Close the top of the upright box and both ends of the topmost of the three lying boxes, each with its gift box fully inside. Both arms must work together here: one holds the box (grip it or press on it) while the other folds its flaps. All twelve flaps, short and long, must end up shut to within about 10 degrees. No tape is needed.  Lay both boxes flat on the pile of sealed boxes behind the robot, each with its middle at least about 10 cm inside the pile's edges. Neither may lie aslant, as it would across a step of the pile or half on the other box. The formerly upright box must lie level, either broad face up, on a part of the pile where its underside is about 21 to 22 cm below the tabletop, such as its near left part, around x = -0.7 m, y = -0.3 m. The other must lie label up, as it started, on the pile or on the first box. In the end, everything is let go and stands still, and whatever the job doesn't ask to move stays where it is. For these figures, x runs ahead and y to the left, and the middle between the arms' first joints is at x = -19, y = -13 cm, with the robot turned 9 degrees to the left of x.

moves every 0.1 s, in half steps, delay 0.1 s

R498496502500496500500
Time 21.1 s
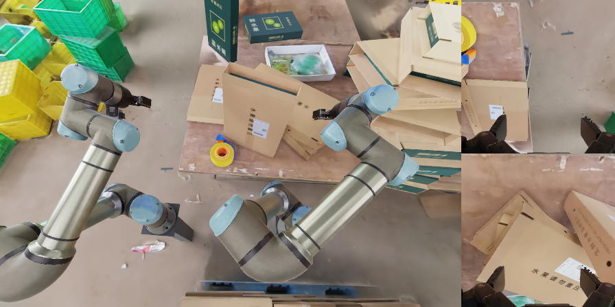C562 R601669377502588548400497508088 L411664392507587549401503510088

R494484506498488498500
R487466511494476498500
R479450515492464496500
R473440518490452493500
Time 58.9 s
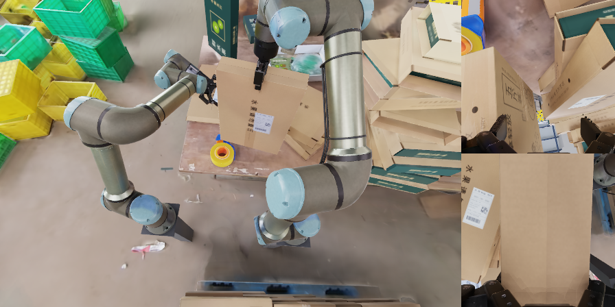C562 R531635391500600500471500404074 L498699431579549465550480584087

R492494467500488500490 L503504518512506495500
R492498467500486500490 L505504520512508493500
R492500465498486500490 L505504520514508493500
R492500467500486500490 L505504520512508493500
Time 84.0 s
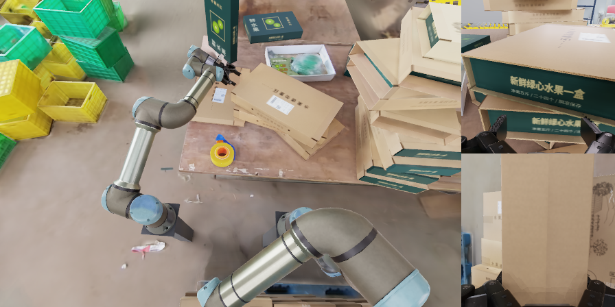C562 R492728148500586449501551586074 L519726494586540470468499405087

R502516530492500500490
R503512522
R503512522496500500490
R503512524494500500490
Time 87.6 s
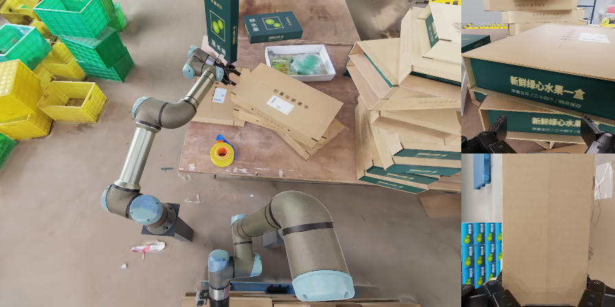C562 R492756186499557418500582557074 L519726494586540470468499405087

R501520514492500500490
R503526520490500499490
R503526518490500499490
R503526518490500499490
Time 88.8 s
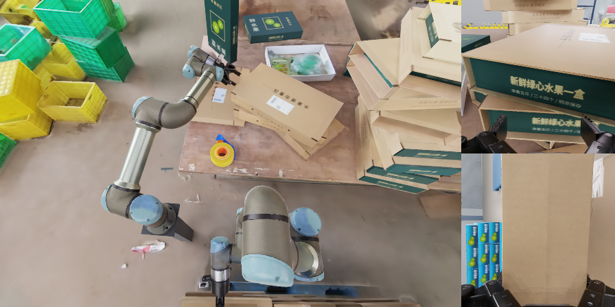C562 R492768195499545411500589545074 L519726494586540470468499405087

R503526514490500499490
R503528516490500499490
R503528516490500499490
R501526516490500499490
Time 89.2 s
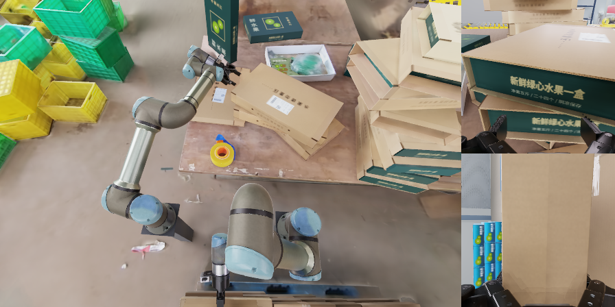C562 R492773197500540408500592540074 L519726494586540470468499405087

R499516510494500500490
R500516508494500498490
R502520508492502498490
R501530512490502499490
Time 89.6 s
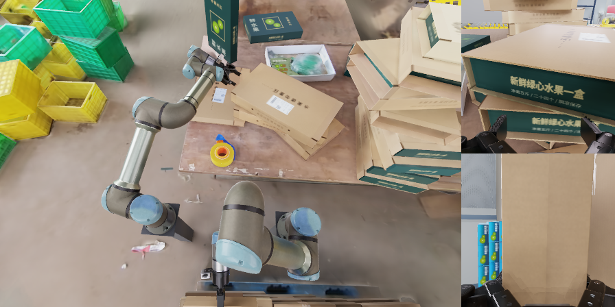C562 R492777199500536407500593536074 L519726494586540470468499405087

R501530512490502499490
R499528512490500499490
R501528512490500499490
R501528512490500499490
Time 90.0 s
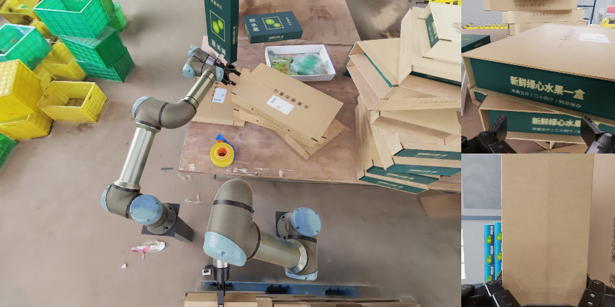C562 R492782202500531405500595531074 L519726494586540470468499405087

R501528512490500499490
R500518508494500500490
R500518506494502500490
R502522506492502500490
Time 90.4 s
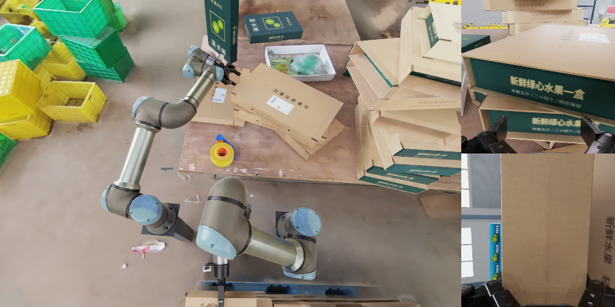C562 R492787204500526403500597526074 L519726494586540470468499405087

R502530508490500499490
R502528508490500499490
R500528508490500499490
R501530510490502497490
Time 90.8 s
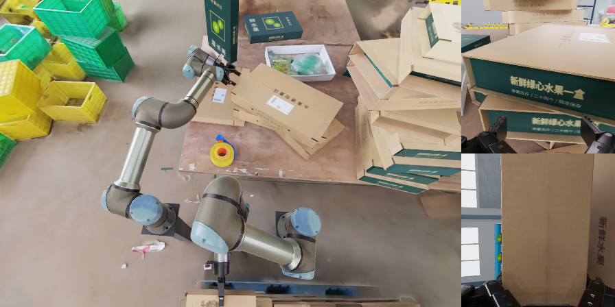C562 R492792205500521402499598521074 L519726494586540470468499405087

R501530510490502497490
R501530510490502497490
R502518504494500500490
R500518504494500500490
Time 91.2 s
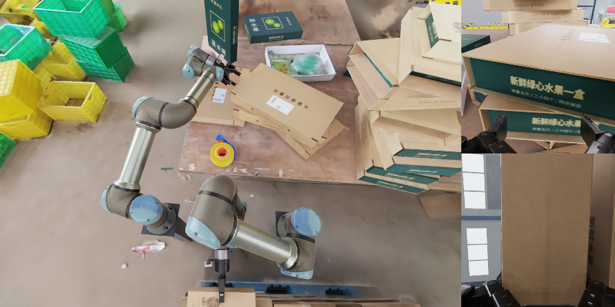C562 R492798207499515401500599515074 L519726494586540470468499405087

R502522502492500500490
R502528504490500499490
R502526504492500500490
R502522504494502498490
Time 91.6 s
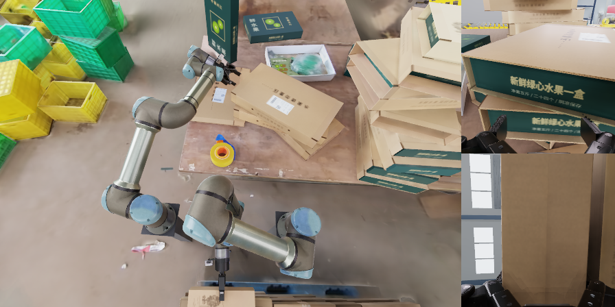C562 R492802208500511401499599511074 L519726494586540470468499405087

R502520504494502498490
R502518502494500498490
R502516502
R504516502496500500490
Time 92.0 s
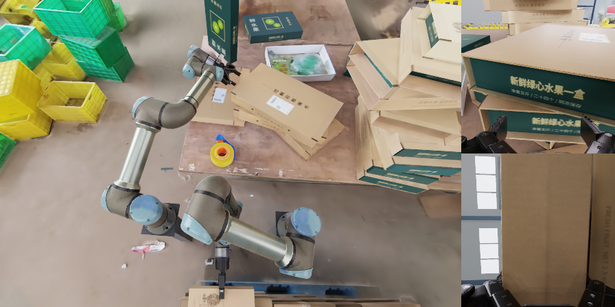C562 R492805208500508400500600508074 L519726494586540470468499405087

R504514502496500500490
R504512502494500500490
R502510502
R502508502
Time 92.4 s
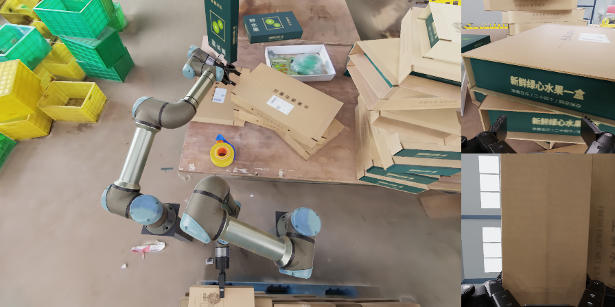C562 R492808209500505400499600505074 L519726494586540470468499405087

R502508500498500498490
R502508500
R502506500496502498490
R504506500
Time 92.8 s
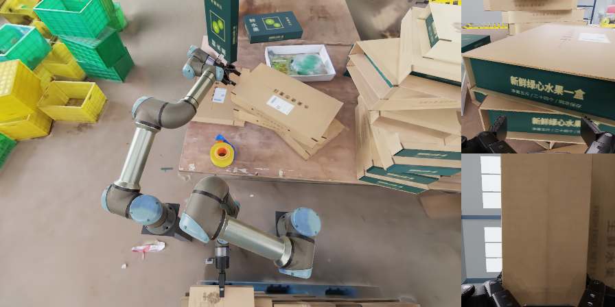C562 R492810209500504400500600504074 L519726494586540470468499405087

R502506500
R502506500
R502504500498500500490
R504504500
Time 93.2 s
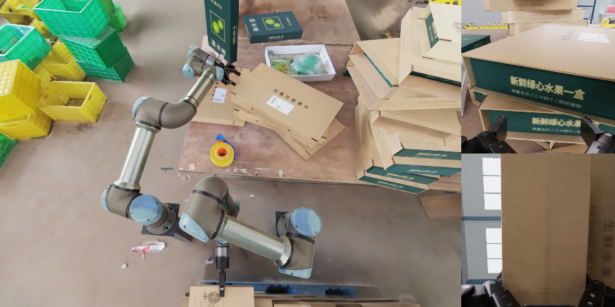C562 R492811209499503400500600503074 L519726494586540470468499405087

R504504500
R502506500498500498490
R502506500
R502506500496500498490
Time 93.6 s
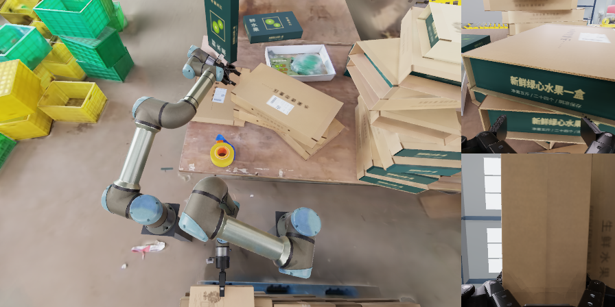C562 R492812209499502400499600502074 L519726494586540470468499405087

R504504500
R504504500
R504504500
hold
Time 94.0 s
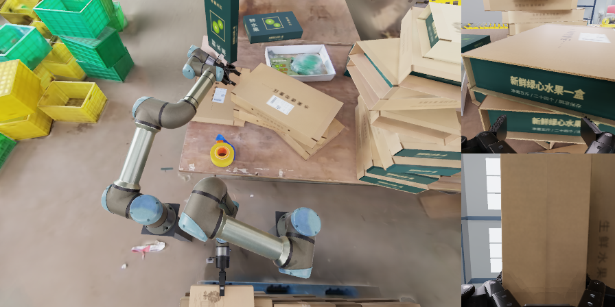C562 R492813209499501400500600501074 L519726494586540470468499405087

hold
hold
hold
R502498498498500500514
R502498498498500500514
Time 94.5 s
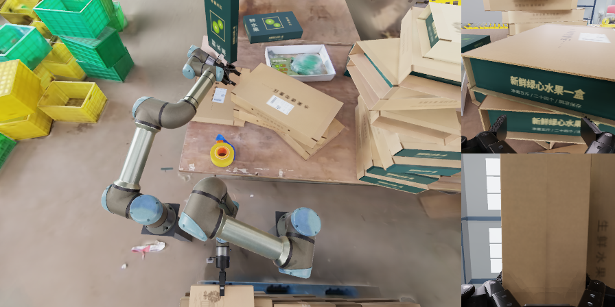C562 R492813210499501400500600501074 L519726494586540470468499405087

R502500500500500500514
R500502500500500500510
hold
hold
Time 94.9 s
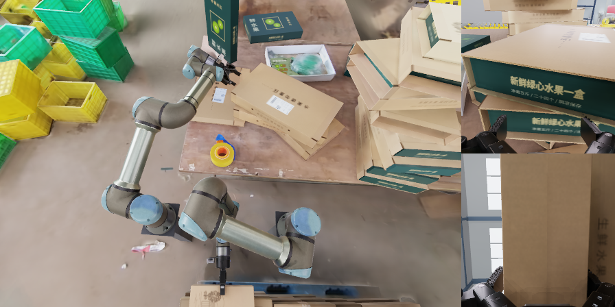C562 R493813209499500400500600500088 L519726494586540470468499405087

hold
hold
hold
hold
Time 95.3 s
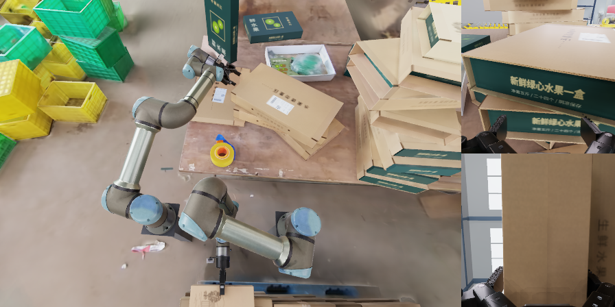C562 R493813209499500400500600500088 L519726494586540470468499405087

hold
R499500512
R501500524
R500500534
R500500532
R500500532
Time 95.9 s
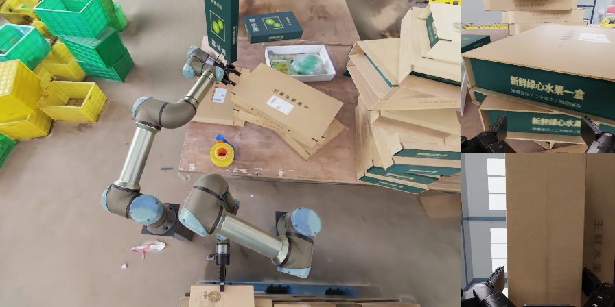C562 R493813214499500400500600500088 L519726494586540470468499405087

R500500532
R500500530
R500484536
R499470544
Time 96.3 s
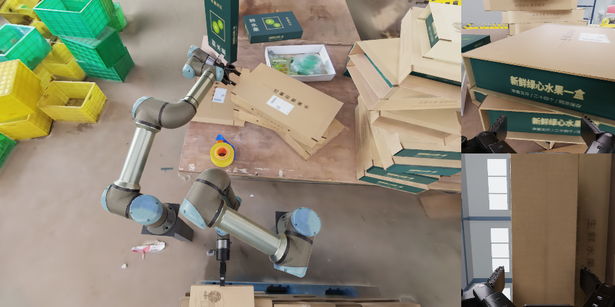C562 R493813219499500400500600500088 L519726494586540470468499405087

R506430538
R513404525
R517386515
R515388515
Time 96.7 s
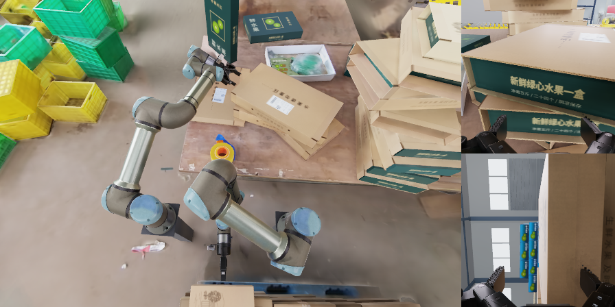C562 R494800225499500400500600500088 L519726494586540470468499405087

R515388517502500502500
R515386517504498504500
R517386517509496511500
R517386515515494517500
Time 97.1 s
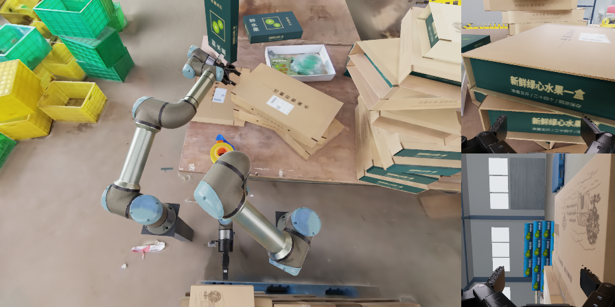C562 R497779228500501400498600501088 L519726494586540470468499405087

R517388515519496519500
R517390515519496519500
R517390515519494519500
R517388515519494521500
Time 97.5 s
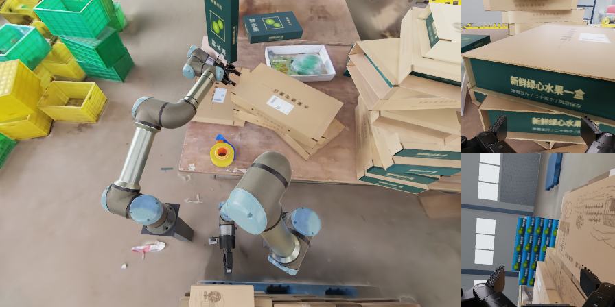C562 R501758230502512401487598512088 L519726494586540470468499405087

R517388517519494521500
R517388517519494521500
R517388517519494521500
R517388517519494521500
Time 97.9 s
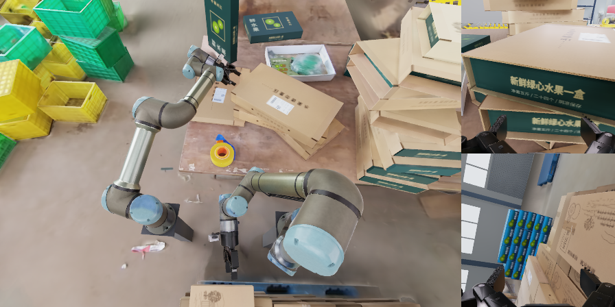C562 R504737233504524403473594522088 L519726494586540470468499405087

R517390517519496519500
R515388517519494519500
R515388515519494521500
R515388515519494521500
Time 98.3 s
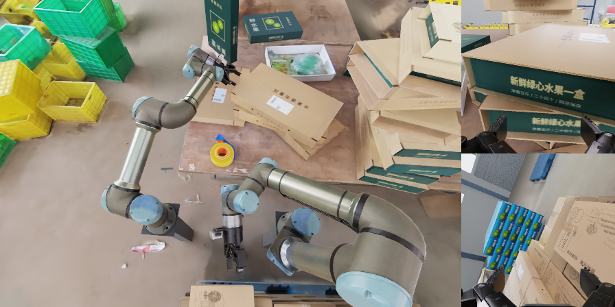C562 R507717236504536407461586532088 L519726494586540470468499405087

R517390515519494521500
R517388517519494521500
R517388517519494521500
R517388517519496521500
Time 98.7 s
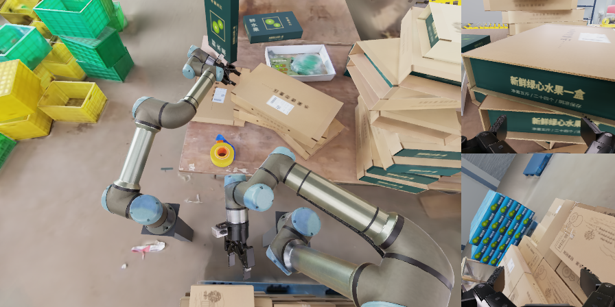C562 R510696238502547412449576540088 L519726494586540470468499405087

R511430511513498513500
R504470504506498504500
hold
hold
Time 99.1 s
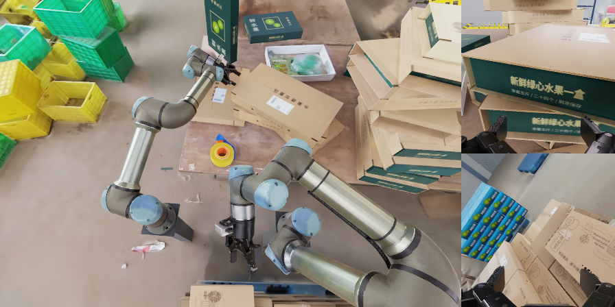C562 R512685240500553415443570544088 L519726494586540470468499405087

hold
hold
R495500510502500502500
R482506533506500508500
R464512570513498515500
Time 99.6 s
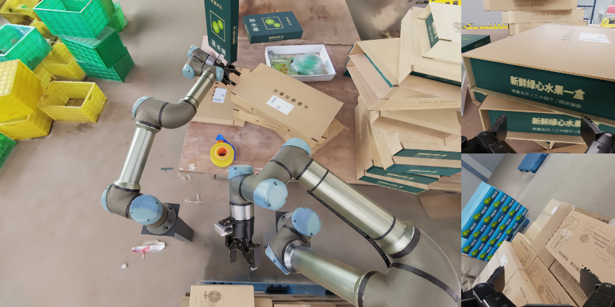C562 R511685241500554416442569544088 L519726494586540470468499405087

R447518609521498519500
R435522650529496524500
R429530690534496528500
R430534732540492528500
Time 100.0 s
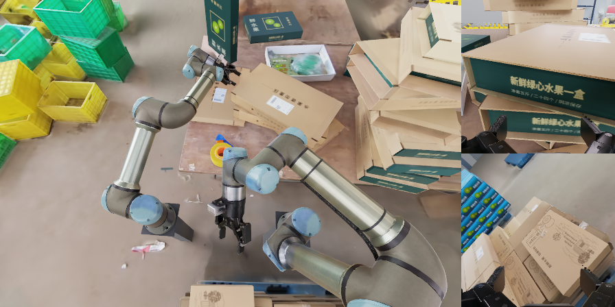C562 R502688263493565424434554552088 L519726494586540470468499405087

R442540771546492527500
R462542808553492523500
R484528703535496514500
R501528720537494510500
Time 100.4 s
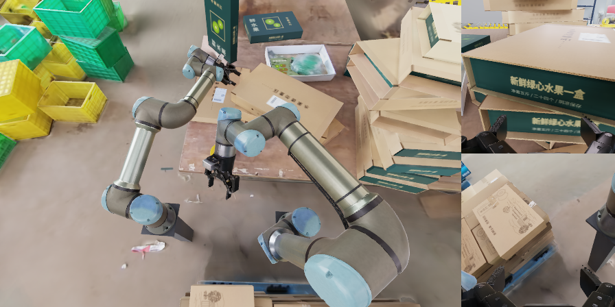C562 R492695312484582445424525560088 L519726494586540470468499405087

R524534772546494507500
R524530740540494504500
R552528738540496500500
R588528778546494495500
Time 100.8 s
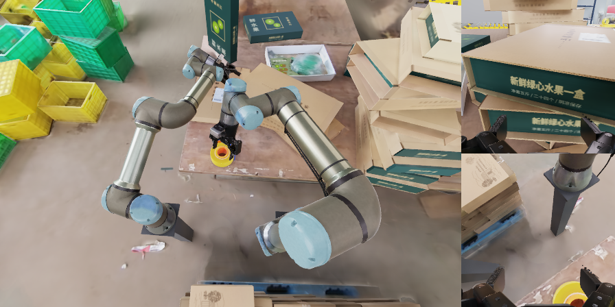C562 R495700354482593467421507562088 L519726494586540470468499405087

R582524743538496494500
R604522731537496490500
R643522755541498484500
R629518722535500486500
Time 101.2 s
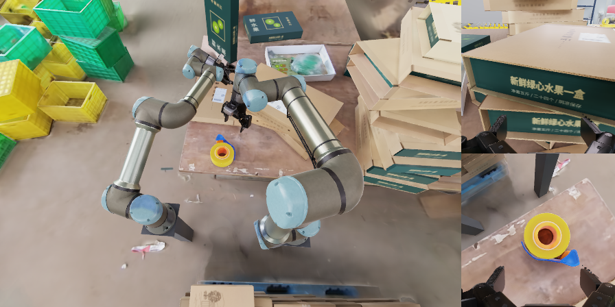C562 R512705400487599492420494559088 L519726494586540470468499405087

R647516697531500482500
R680514703533500478500
R660514676529502480500
R660510644523504479500
